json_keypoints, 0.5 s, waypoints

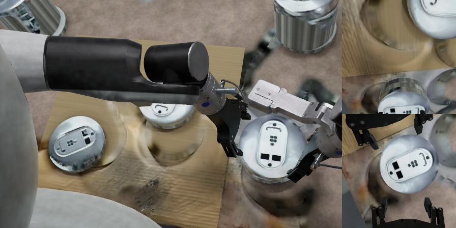R 295 -268 104, 11 22 -97, 89 -45 0, 69. L 333 -149 102, -4 -34 -94, 99 -12 0, 69. Camera 31 -196 869, 39 22 -89, 15 -97 -18
{"right": {"points": [281.2, -295.4, 219.8, 255.0, -248.4, 103.6, 334.9, -288.6, 103.8]}, "left": {"points": [337.4, -108.5, 215.0, 376.9, -154.6, 102.3, 288.2, -143.6, 102.1]}}

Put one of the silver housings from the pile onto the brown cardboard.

{"right": {"points": [272.2, -283.7, 189.2, 248.6, -242.8, 70.2, 316.4, -301.0, 70.3]}, "left": {"points": [382.4, -86.9, 173.8, 402.6, -155.7, 67.8, 319.6, -122.6, 68.1]}}
